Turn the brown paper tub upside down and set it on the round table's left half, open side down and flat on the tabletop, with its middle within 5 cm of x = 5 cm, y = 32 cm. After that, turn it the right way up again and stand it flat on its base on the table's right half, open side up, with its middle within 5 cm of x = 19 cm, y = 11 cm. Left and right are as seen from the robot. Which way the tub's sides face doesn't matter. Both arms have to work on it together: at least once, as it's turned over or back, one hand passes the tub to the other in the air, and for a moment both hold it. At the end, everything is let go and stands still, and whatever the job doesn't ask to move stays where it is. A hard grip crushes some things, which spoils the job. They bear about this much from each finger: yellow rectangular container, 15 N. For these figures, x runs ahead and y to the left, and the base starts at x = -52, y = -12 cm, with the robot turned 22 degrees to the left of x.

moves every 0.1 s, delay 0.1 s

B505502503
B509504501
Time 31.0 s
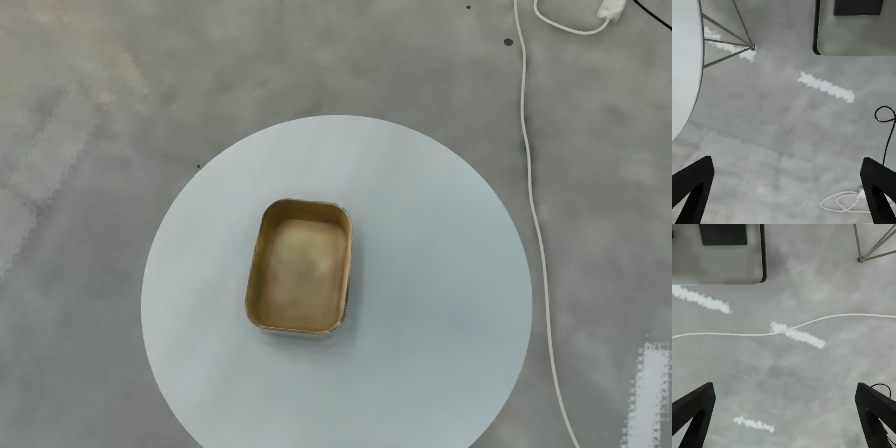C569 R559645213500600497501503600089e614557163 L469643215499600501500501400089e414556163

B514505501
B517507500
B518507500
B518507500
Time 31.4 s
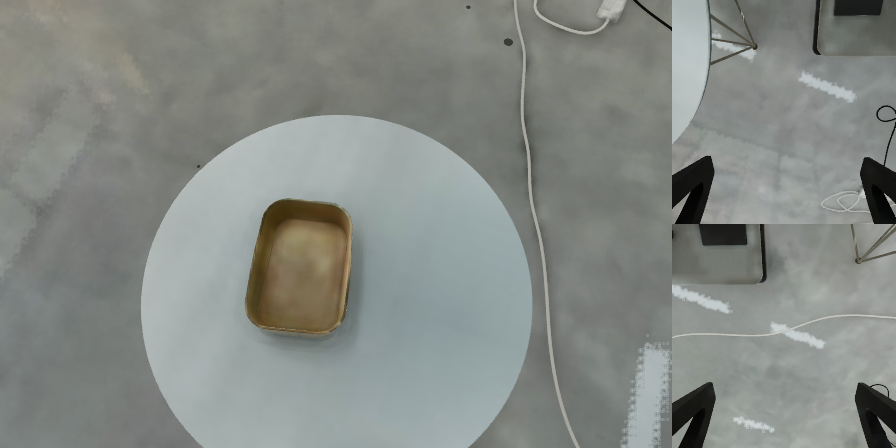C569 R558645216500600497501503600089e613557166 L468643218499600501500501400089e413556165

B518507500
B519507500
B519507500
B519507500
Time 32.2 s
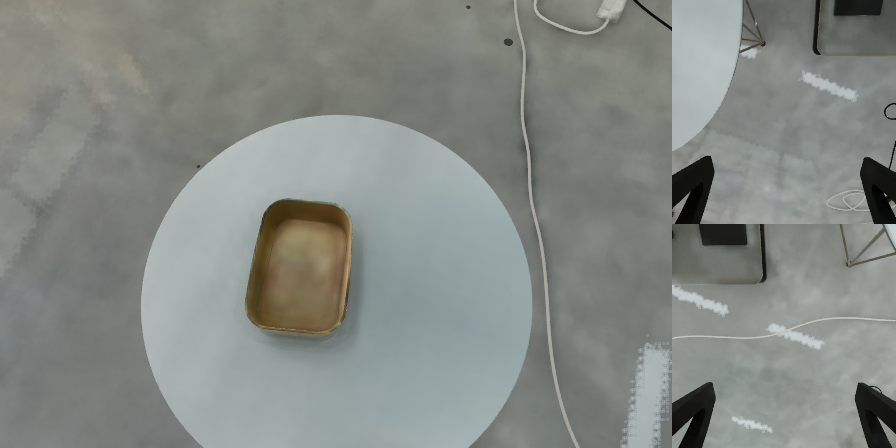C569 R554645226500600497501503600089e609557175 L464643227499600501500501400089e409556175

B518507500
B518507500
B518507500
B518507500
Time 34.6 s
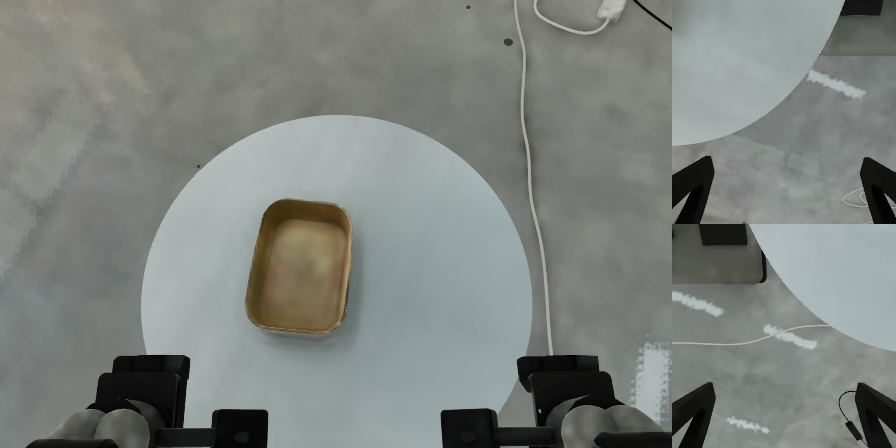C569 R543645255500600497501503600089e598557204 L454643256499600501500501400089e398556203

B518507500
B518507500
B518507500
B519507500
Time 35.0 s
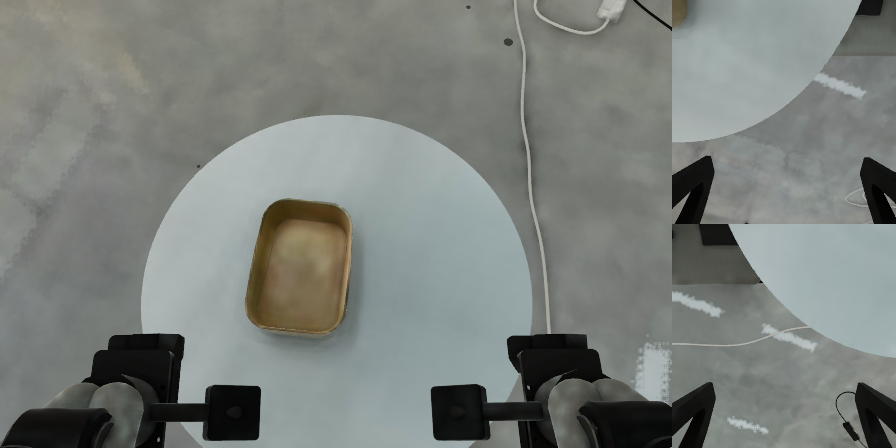C569 R542645259500600497501503600089e597557208 L452643260499600501500501400089e397556207

B519507500
B519508500
B514506500
B509504500
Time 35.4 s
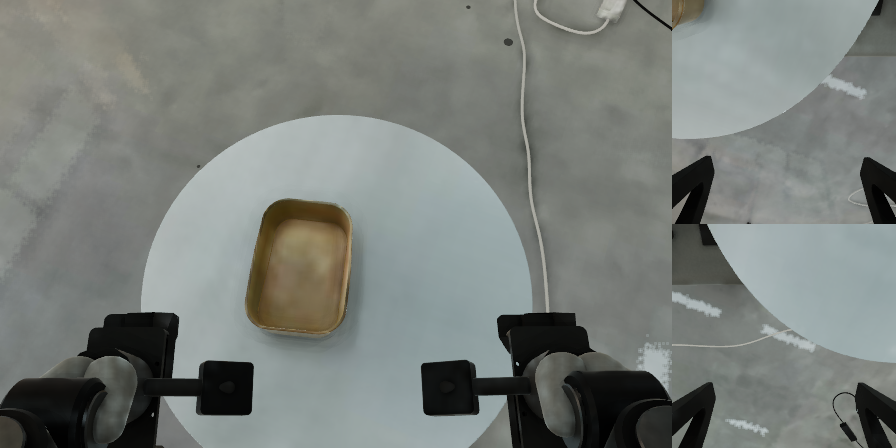C569 R540645263500600497501503600089e595557212 L450643265499600501500501400089e395556212

hold
hold
hold
hold
R493500508501492501460 L502492506503506496500
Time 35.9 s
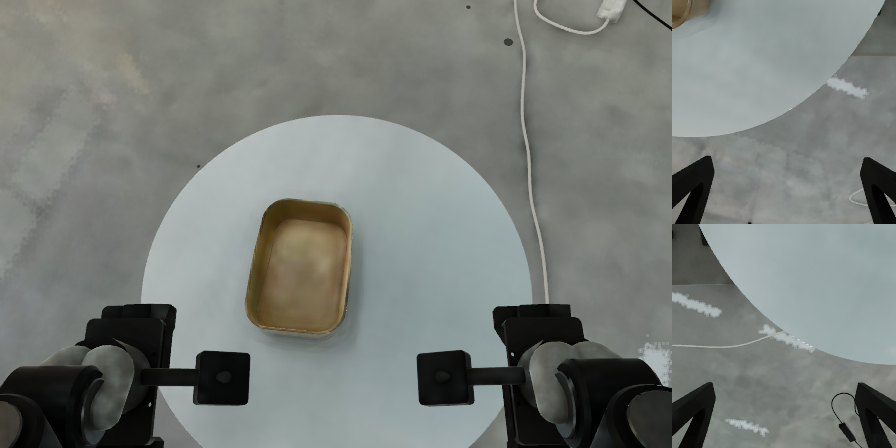C569 R540645265500600497501503600089e594557214 L450643266499600501500501400089e394555213

R485500516501485501460 L505485511506513493500
R482499523502482501460 L503480516509514492500
R478499522502481502477 L503479516509514491500
R479500523502481501493e489500518 L504477517509514491500e502477484
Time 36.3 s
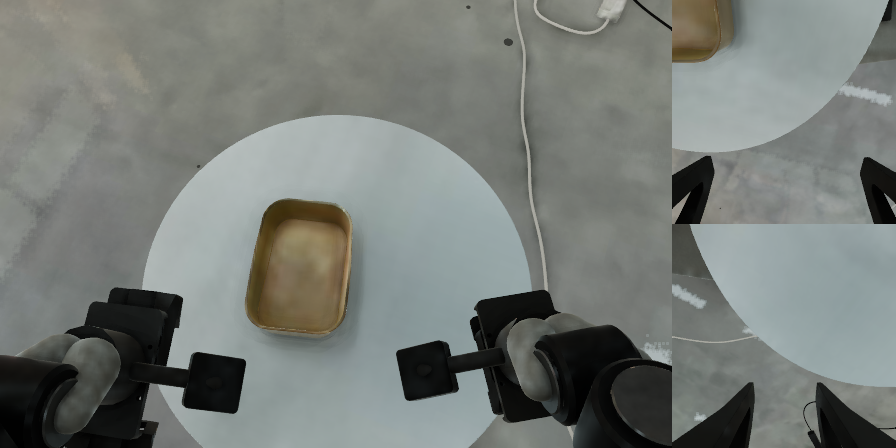C569 R534645271499600498481501598035e593558218 L453638271511599508483510402089e393551208

R479500524502482501500e488500519 L503479516508514492500e503479487
R477498525502481501500 L502477519508514492500
R476499525502481502500 L505475520509514492500
R477499527503482502500 L504478519508513492500
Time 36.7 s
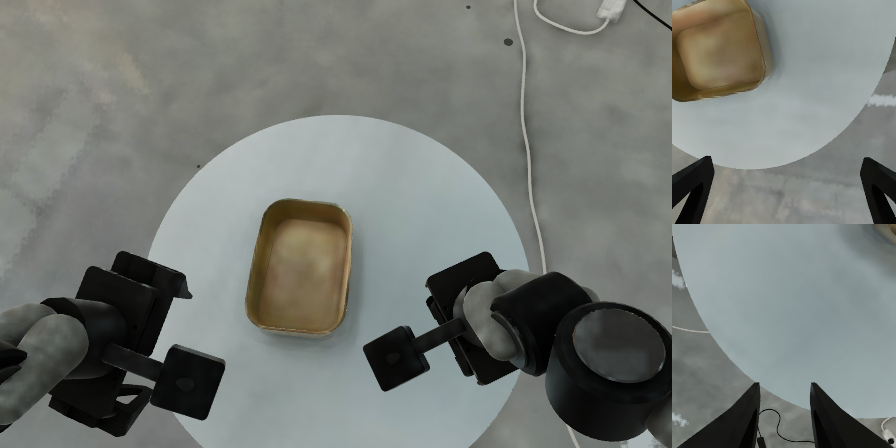C569 R526645280497600500456499590032e589559225 L456629277526595514464524410089e394545204

R478500525503482501500 L505479518508514491500
R477503522501481501500 L506480518508514491500
R477503522501481501500 L507483515507514491500
R478503523502482501500 L509485515507514490500
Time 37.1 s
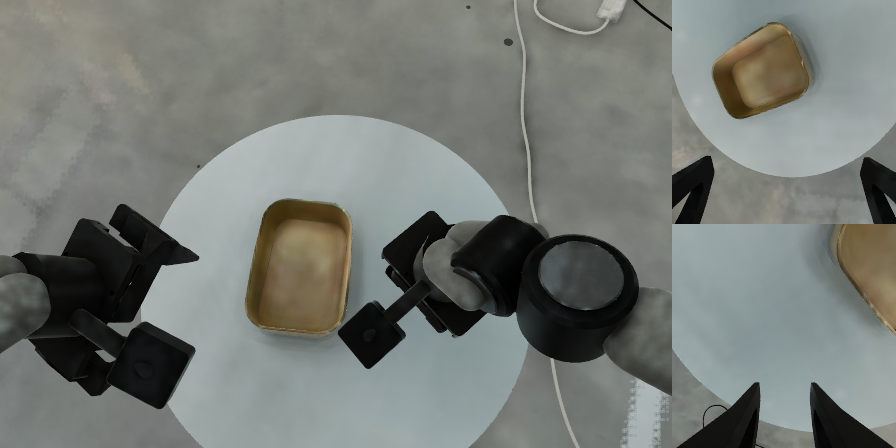C569 R517645291494600502434495575032e584563232 L458620284541589518450539423089e394544204

R478503520502482502500 L511486515507514490500
R480504518501482502500 L513488513507515491500
R482504518501482501500 L513489512508515491500
R489503511501489500500 L508495507505509494500
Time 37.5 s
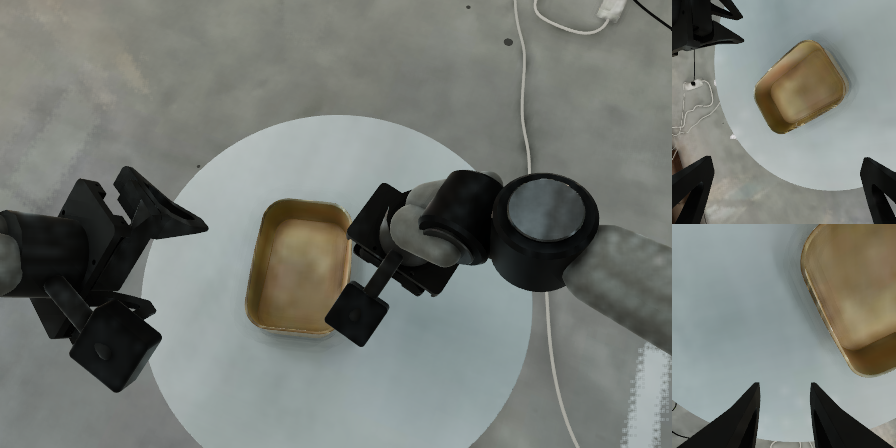C569 R510646299491600502417491555032e578568238 L462614290556581517441553439089e393547208

R489503508501489501500 L508498506504509494500
R489504509502486501500 L510496507505512493500
R491503510502490501500 L509496507504509494500
R491503507501490502500 L510499504504509494500
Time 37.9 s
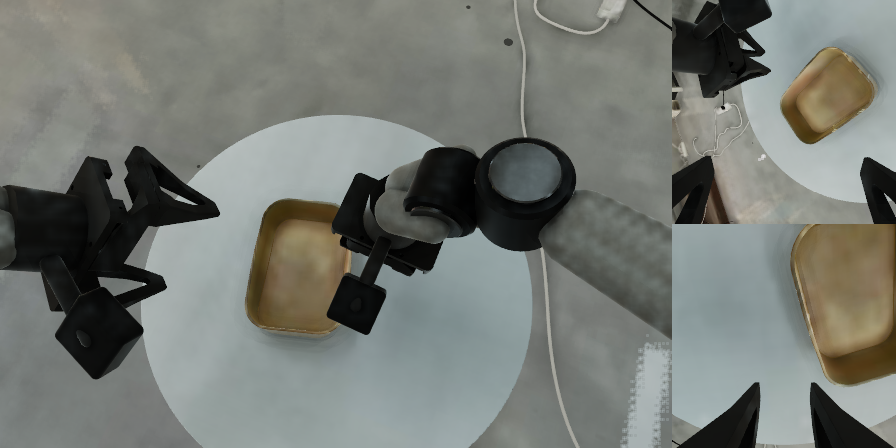C569 R506648303490600502409490540032e573571242 L465612293565575514439562451089e394552213

R492503507501488502500 L510500504506510494500
R493504507502489501500 L509501505505509494500
R493502503501494501500 L507501501502506496500
R494501502501495502500 L505501501502504497500
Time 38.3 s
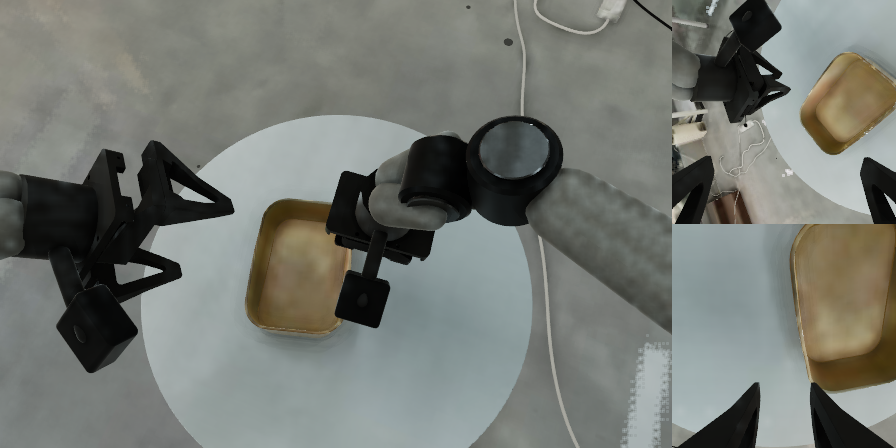C569 R504649305489599502404489526032e570573245 L468611294571569511438569463089e395557218

R496501503501494502500 L505501501503505496500
R498503503501493501500 L506502502503506496500
R497503502501493501500 L507504501502506496500
R496502502501493501500 L507503500503506496500
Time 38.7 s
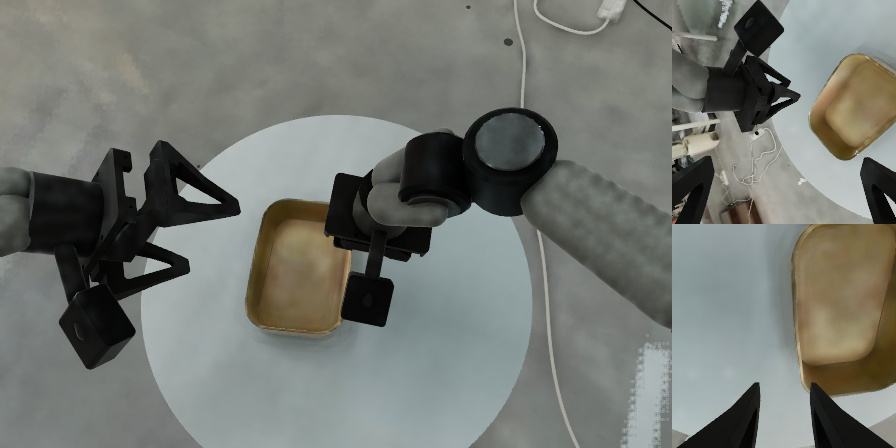C569 R503650306488599502402488518032e568574246 L469612295575566508439573470089e395560220

R496501502501495501500 L505502500502505497500
R497501502 L503501500501503498500
R498500501
hold
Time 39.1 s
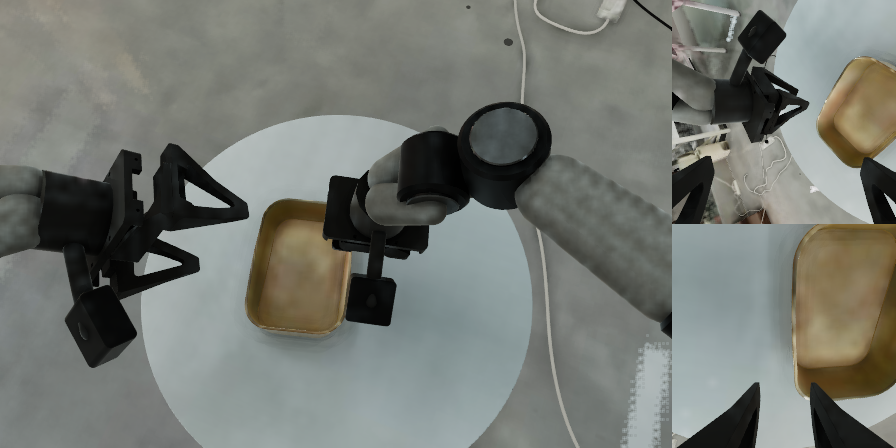C569 R503651306487599502402487512032e567575246 L471613295577564506439575474089e396563222

hold
hold
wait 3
R494514502
R488526503500501501500
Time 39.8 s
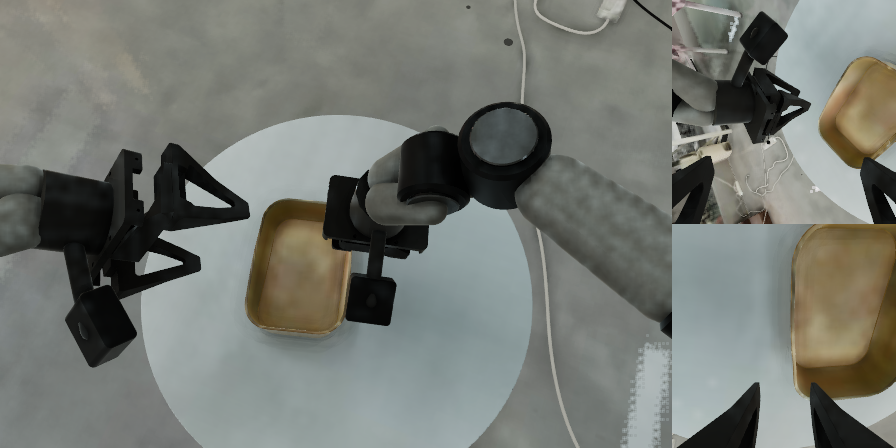C569 R502651307487599502402487512032e566575247 L471613295577563506440576475089e396564222

R488525498
R491522497
R495520501
R496519501
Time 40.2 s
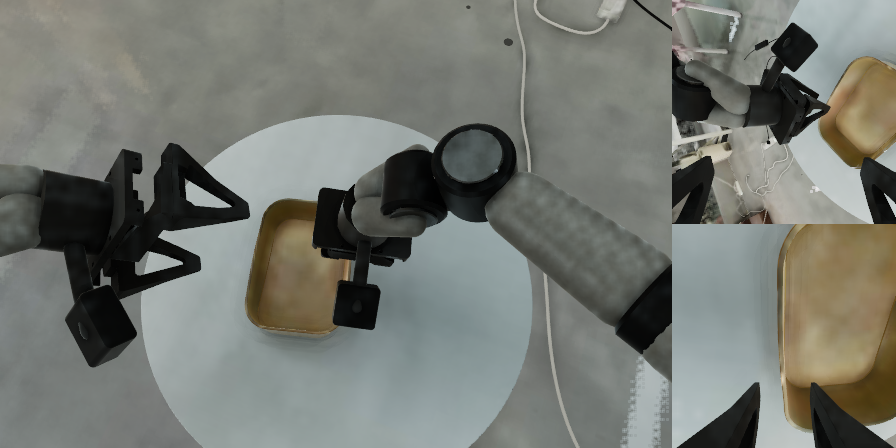C569 R499661307486599502402486512032e562581248 L471613295577563506440576475089e396564222

R496513499
R497509500
R497509501
R498509500
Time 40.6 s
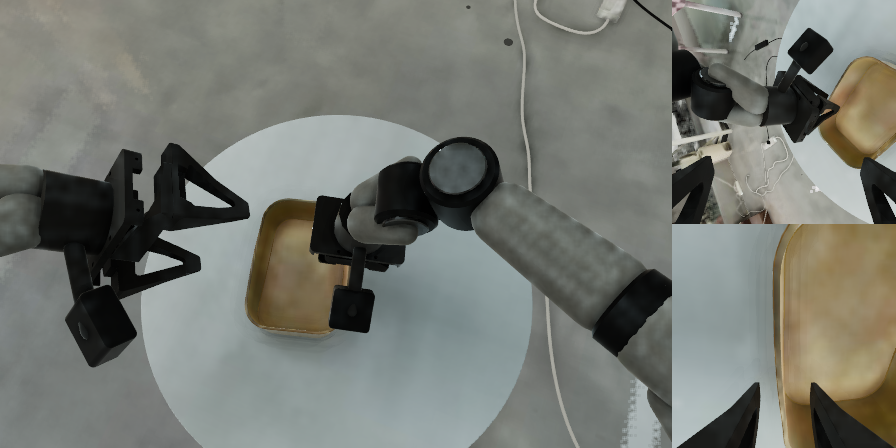C569 R498666308486599502402486513032e560584248 L471613295577563506440576475089e396564222

R498508499
R498506500
R498505500
R499505500
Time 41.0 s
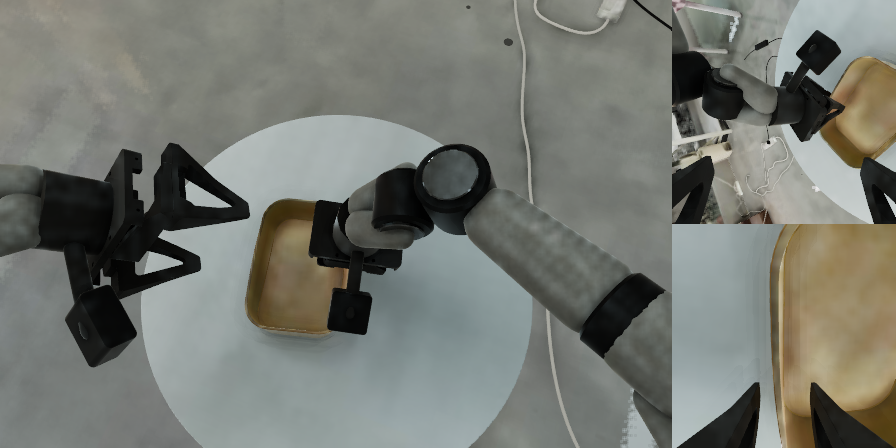C569 R497669308486599502402486513032e558586248 L471613295577563506440576475089e396564222

R499505500
R499504500
R499502500500500500473
R499501500500500500473
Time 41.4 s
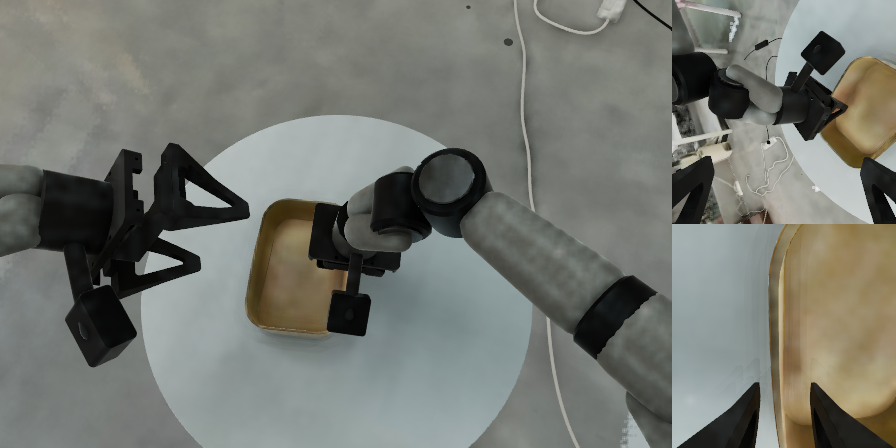C569 R497671308486599502402486513018e558587248 L471613295577563506440576475089e396564222

R499500500500500500487
hold
hold
hold
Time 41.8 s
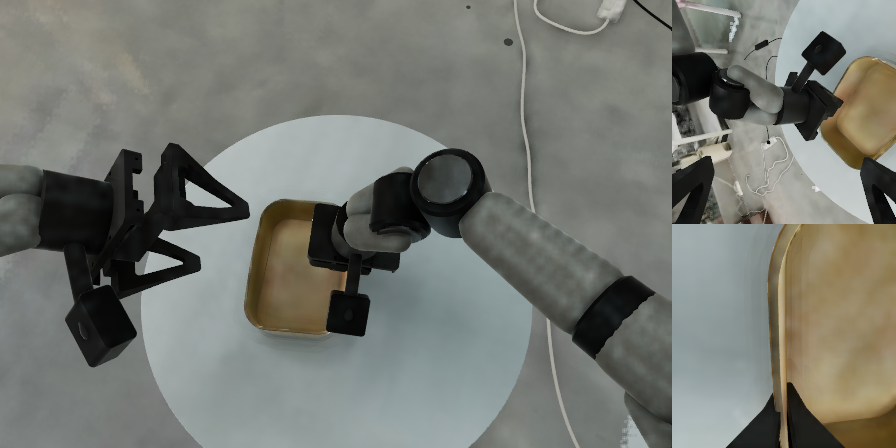C569 R497671308486599502402486513002e558586248 L471613295577563506440576475089e396564222

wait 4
R502484498498504501500
R504469496496507503500
R507467495493510504500
R513475496491514504500
R513481491490515505500
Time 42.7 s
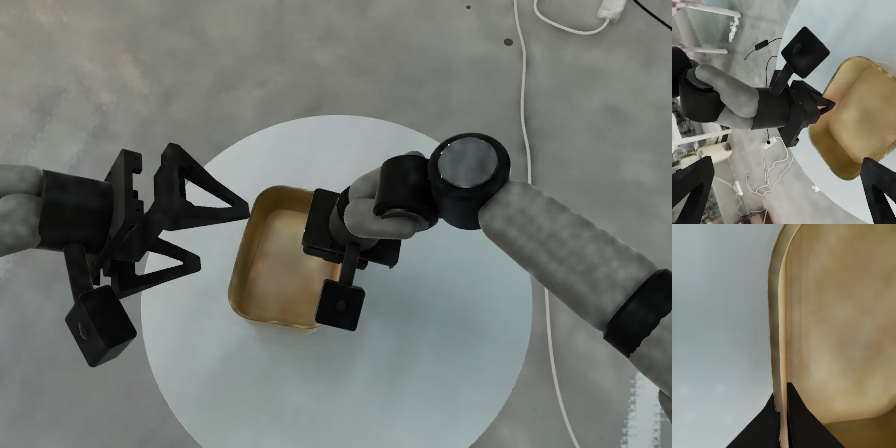C569 R496661306479598497405481524002e563583247 L471613295577563506440576475089e396564222

R513481490490515505500
R512482489489515505500
R513483488490515505500
R510491492494508502500
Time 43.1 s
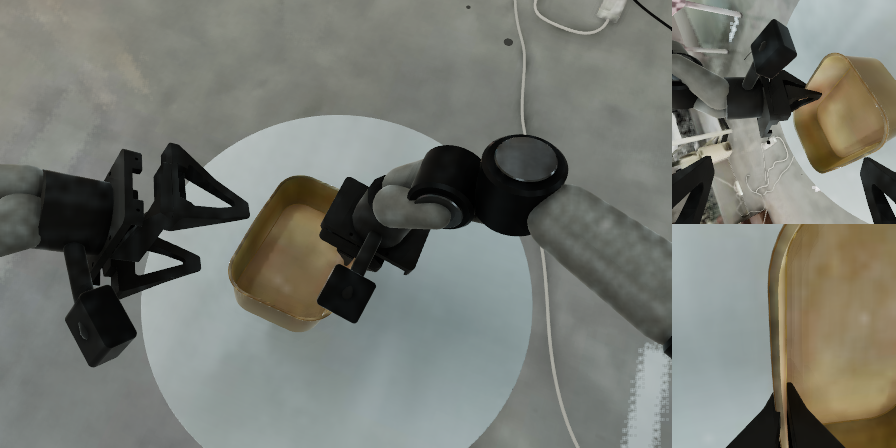C569 R499654302468594488415477547002e570580244 L471613295577563506440576475089e396564222

R507497497498502500500
R503501498
R501500497
R501500497
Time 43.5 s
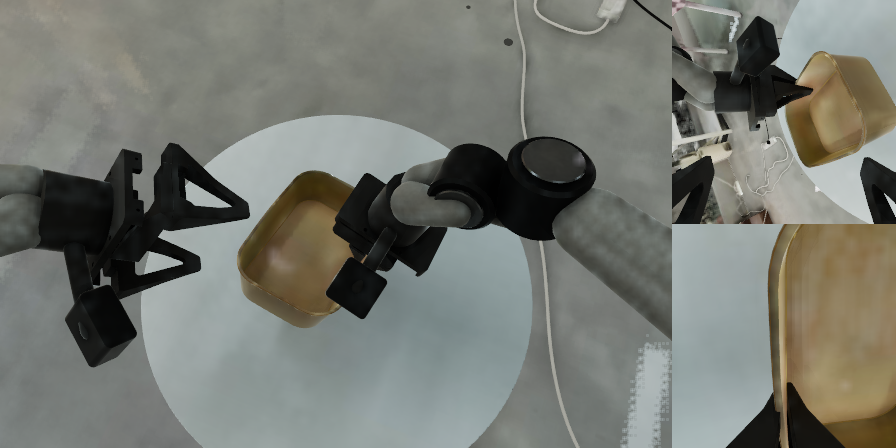C569 R501652301467594488418478552002e573578242 L471613295577563506440576475089e396564222

R501500497
R500500498
R500500498
hold
hold
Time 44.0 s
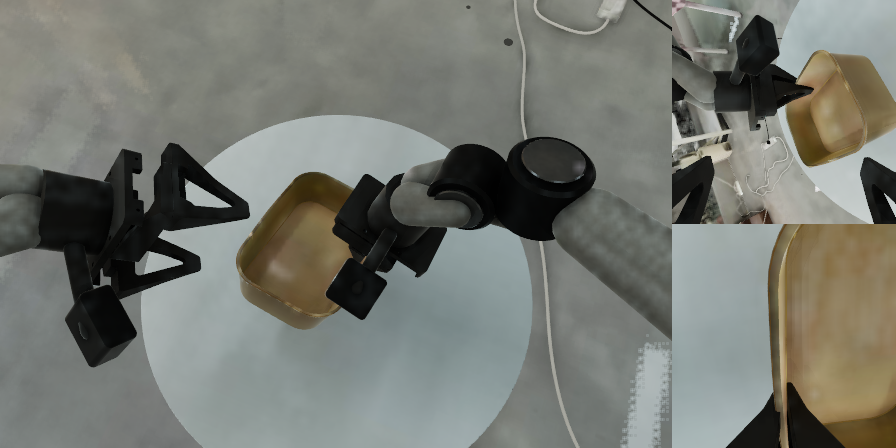C569 R501652301467593487418478552002e573578242 L471613295577563506440576475089e396564222

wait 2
R503494494495506503500
R506488488491512505500
R511487488490515505500
R513489488490515505500
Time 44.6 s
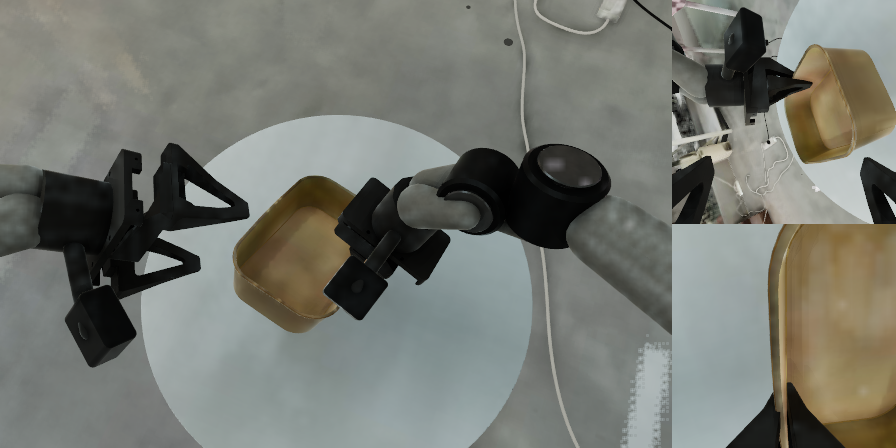C569 R502648296459589482426479564002e577576239 L471613295577563506440576475089e396564222

R510489489491515506500
R507491489491516506500
R506492489491516506500
R505493489491515506500
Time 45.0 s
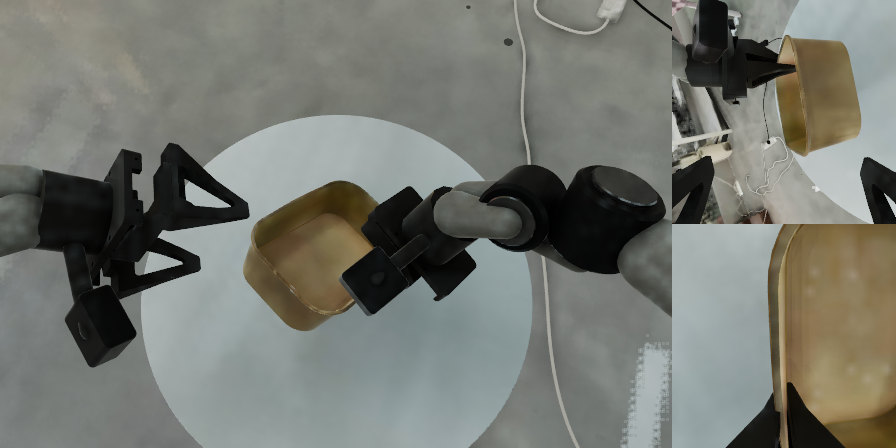C569 R504644292449583479441483579002e582573234 L471613295577563506440576475089e396564222

R503494489490516506500
R501495490490516506500
R498497491491515506500
R497498492491516506500
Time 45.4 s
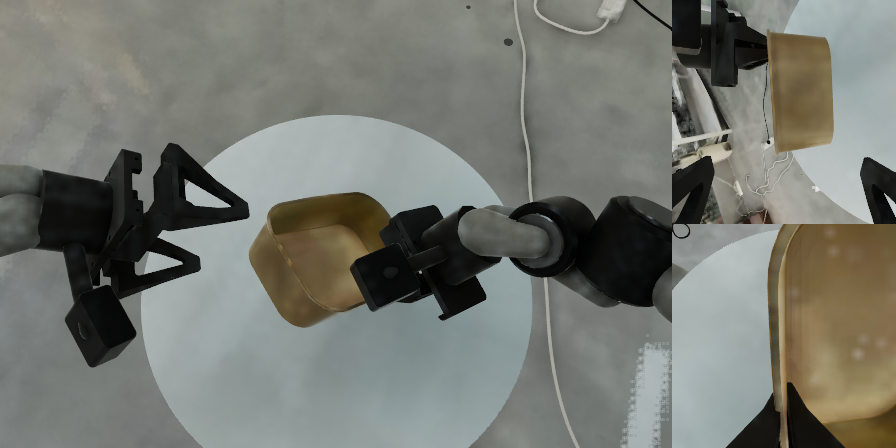C569 R504640287436574480462491592002e587571229 L471613295577563506440576475089e396564222

R494499493490516506500
R494500494491514505500
R495500497495509504500
R496501499496507503500
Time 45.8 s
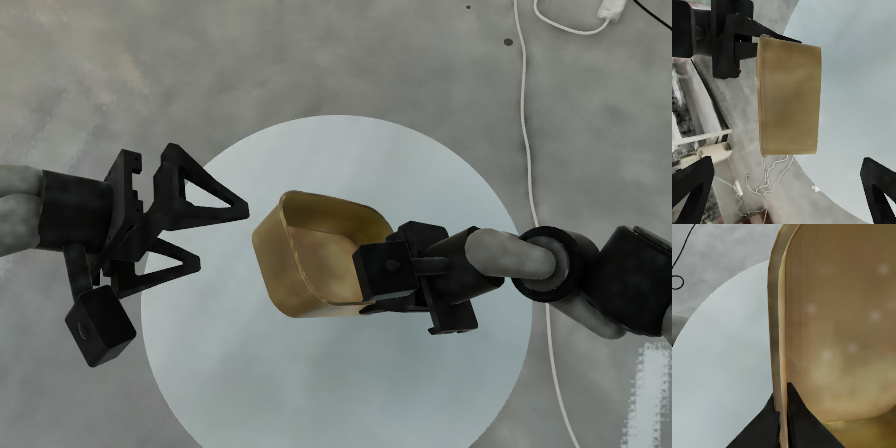C569 R501639284428567484478500598002e589571227 L471613295577563506440576475089e396564222

R496501500497507502500
R495501500497506501500
R495501500497505502500
R495502501497506502500
